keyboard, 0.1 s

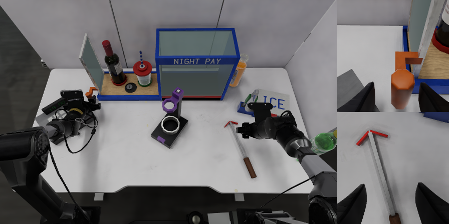R 299 736 306, 0 94 34, 100 1 -2, 52. L -353 773 476, 0 52 86, 100 -2 1, 46. Camera 855, -1 88 47, 100 1 0

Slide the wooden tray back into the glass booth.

R> x1 L> x1
